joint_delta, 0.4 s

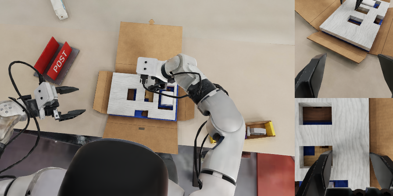R joints -84 -29 77 35 35 23 55, 335 17 35, -3 45 -89, 99 10 2, 50. L joints 29 75 21 -12 -52 2 -55, 214 212 92, 48 -74 -47, -83 -55 1, 66. Camera 83 -21 684, 29 6 -96, 19 -98 0

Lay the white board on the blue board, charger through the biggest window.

R502499501500500496498513 L449508456532508494485484
